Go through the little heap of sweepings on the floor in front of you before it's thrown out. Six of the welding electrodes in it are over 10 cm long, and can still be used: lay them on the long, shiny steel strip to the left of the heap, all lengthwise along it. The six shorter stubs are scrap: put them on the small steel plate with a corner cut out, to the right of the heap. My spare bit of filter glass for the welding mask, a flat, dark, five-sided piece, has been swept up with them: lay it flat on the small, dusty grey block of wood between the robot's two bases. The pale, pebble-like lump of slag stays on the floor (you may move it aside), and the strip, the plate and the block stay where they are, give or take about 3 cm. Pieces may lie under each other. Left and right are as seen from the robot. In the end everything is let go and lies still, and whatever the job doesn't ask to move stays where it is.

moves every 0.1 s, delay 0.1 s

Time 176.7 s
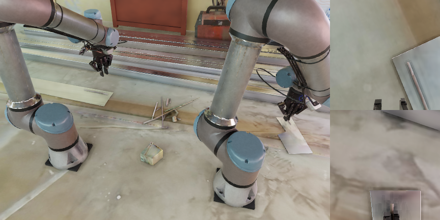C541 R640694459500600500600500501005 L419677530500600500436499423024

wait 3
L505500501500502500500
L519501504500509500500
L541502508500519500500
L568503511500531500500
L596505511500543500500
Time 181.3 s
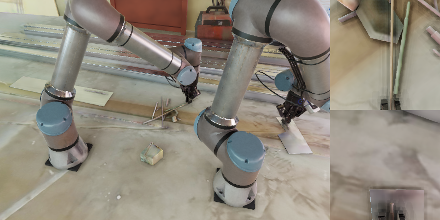C541 R640698458500600500600500503015 L530698496500600500440500580009

R500489499 L499504499
R500484499 L499503499
R498483504500497500510 L499502499500500500491
R495482508500494500510 L499501500500500500491
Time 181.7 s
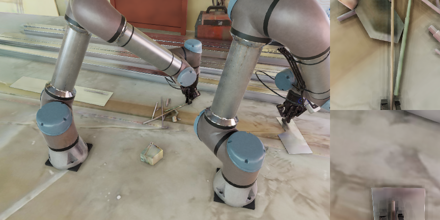C541 R639696458500600500600500503015 L530699496500600500440500580009

R492483512500491500510 L499501500500500500491
R489484514500489500510
R491487512500491499505 L499500500500500500495
R491488511500491499500
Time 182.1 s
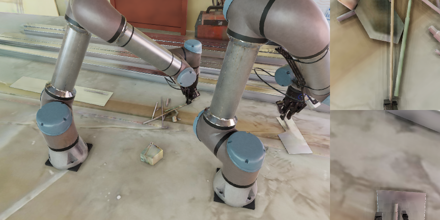C541 R637692460499600500600501510025 L530699496500600500440500580002

R492489511500492499500
R492489510500492500500
R491488511500491500500 L499497500
R490487513500490500500 L499494500
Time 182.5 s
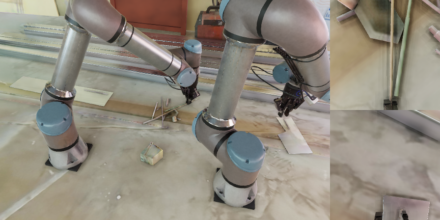C541 R635690462500600500599500516025 L530699496500600500440500580002

R489486514500489500500 L499488500
R488485515500489500500 L500483500
R487485515500488500500 L501478501
R486484515500488500500 L502475501
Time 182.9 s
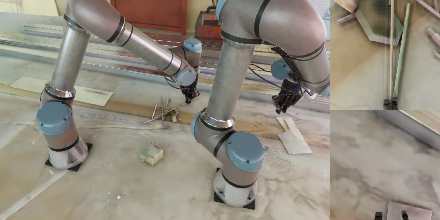C541 R633687465500600499597501525025 L530697495500600500440500580002

R489488512500491500500 L501480501
R492491508501494500500 L501485501
R496494505501496499500 L501490501
R498496503 L501493501
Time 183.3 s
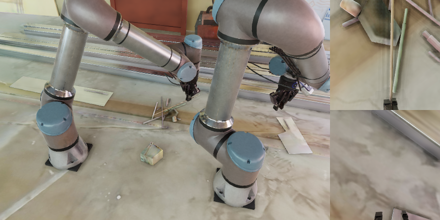C541 R630685468499600500595501532025 L530693495500600500440500580002

R499497502 L501495501
R499498502 L501496501
R499498501 L501498500
hold
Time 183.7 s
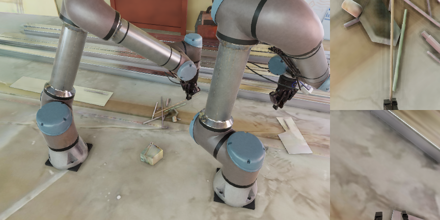C541 R630684468500600500594500533025 L530692496500600500440500580002

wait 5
L498501501
L492500505500501500498
L483500511500503500498
L471499519500506500498
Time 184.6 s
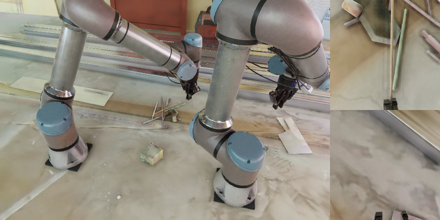C541 R630684468500600500594500533025 L529692496500600500440500580002

L459497526500508500498
L446496532500511500498
L434496536500513500498
L422496539500515500498
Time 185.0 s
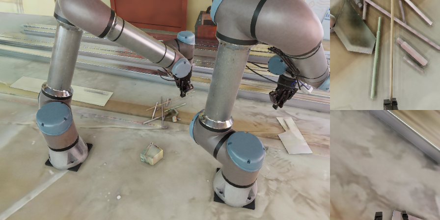C541 R630684468500600500594500533025 L519691503500600500446500584002

L412496539500517500498
L403496538500519500498
L395497536500520500498
L388497531500522500498
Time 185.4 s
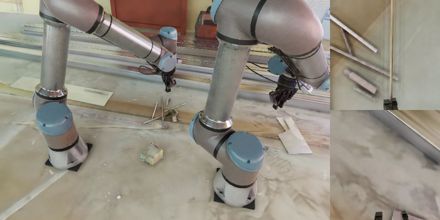C541 R630684468500600500594500533025 L498690512500600500459500591002

L382498526500522500498
L379499519500523500498
L377501512500523500498
L377502504500524500498
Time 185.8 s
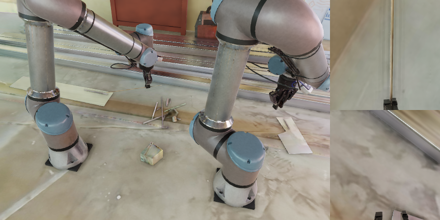C541 R630684468500600500594500533025 L470690519500600500477500597002

L379503497500524500498
L383504489500524500498
L388505483500523500498
L394506477500522500498
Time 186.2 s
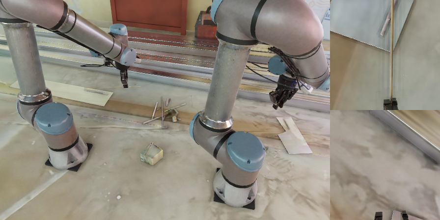C541 R630684468500600500594500533025 L441691519500600500497500600002

L402507473500521500498
L410507470500520500498
L419507469500518500498
L429507469500516500498
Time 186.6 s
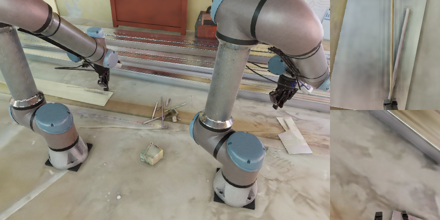C541 R630684468500600500594500533025 L417692513500600500515500599002

L439507470500514500498
L450506473500512500498
L461505478500510500498
L472504483500507500498
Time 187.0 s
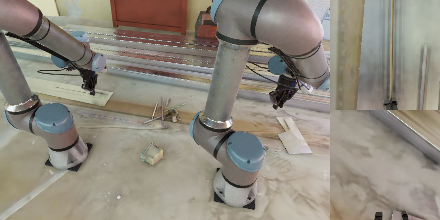C541 R630684468500600500594500533025 L403694506500600500526500597002

L482502489500505500498
L490502493
L494501497
L497501498
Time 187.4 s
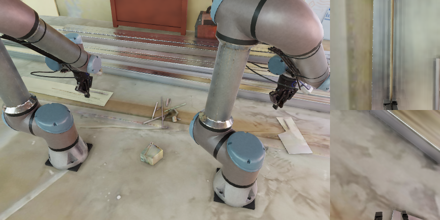C541 R630684468500600500594500533025 L399694504500600500530500595002

hold
hold
hold
hold
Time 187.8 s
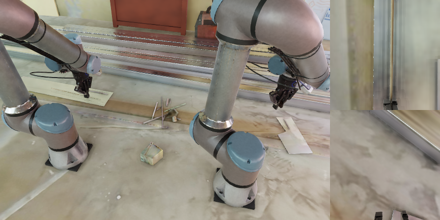C541 R630684469500600500594500534025 L399694503500600500530500595002

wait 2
R498500502500499500500
R493501507500494500500
R484501515499487500500
R473501525499478500500
R461502534499469500500
R448503542500459500500
R435503549500451500500
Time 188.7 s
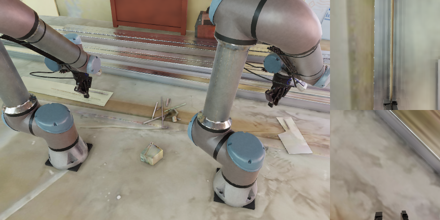C541 R623684475500600500586500551025 L399694503500600500530500595002

R422504553500444500500
R409504556500437500500
R397504556500432500500
R387505553500428500500
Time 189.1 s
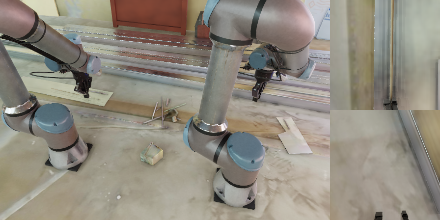C541 R604685488500600500552500585025 L399694503500600500530500595002

R377505548499425500500
R403504534499442500500
R398505528499440500500
R393505522500439500500
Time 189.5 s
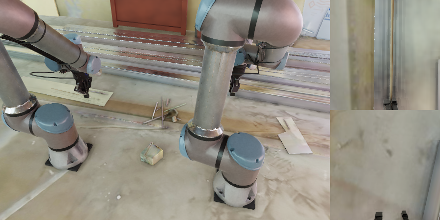C541 R578686499500600500498500600025 L399694503500600500530500595002

R381506518500433500500
R371507512500429500500
R399505508500445500500
R398505501500445500500
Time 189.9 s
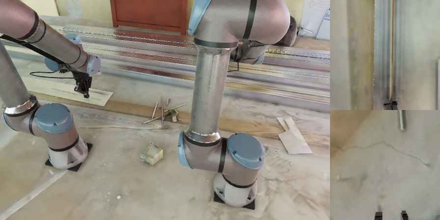C541 R550687504500600500446500584025 L399694503500600500530500595002

R400505496500447500500
R396506490500445500500
R397506486500445500500
R404506483499449500500
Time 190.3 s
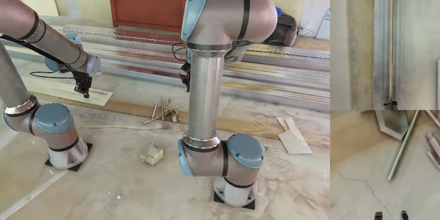C541 R526688503500600500415500553025 L399694503500600500530500595002

R416505482500455500500
R432504483499464500500
R451504486500474500500
R469503490500483500500
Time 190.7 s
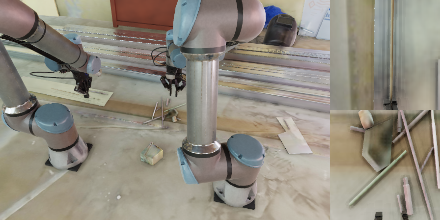C541 R507689499500600500402500520025 L399694503500600500530500595002

R482502494500491500500
R490501497500495500500
R495501499
R497500500
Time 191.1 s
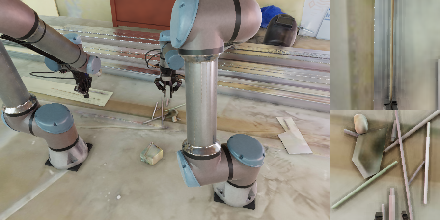C541 R503690498500600500401500512025 L399694503500600500530500595002

hold
hold
hold
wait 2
R500502496500500500489 L500505500
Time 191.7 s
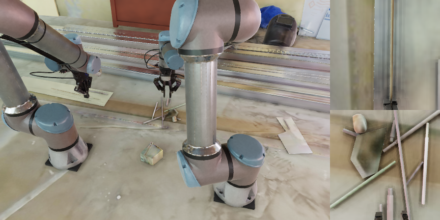C541 R502690498500600500401500511025 L399694503500600500530500595002

R500504492500500500489 L500511500
R499507488500500500489 L500512500
R499508485 L500512500
R499509485500500500494 L500509500500500500514
